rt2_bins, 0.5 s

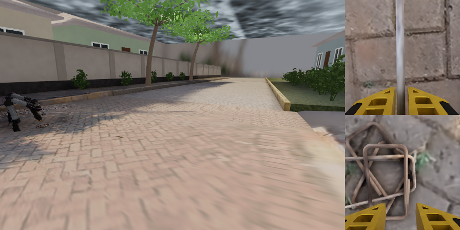R 268 -427 105, 38 5 -92, 11 -99 -1, 25. L 319 118 132, 35 -13 -93, -44 -90 -4, 7. Camera -216 -3563 759, 69 69 -22, 71 -71 0

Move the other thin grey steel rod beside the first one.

0 156 119 106 122 126 127 202 88 93 128 139 123 130 255
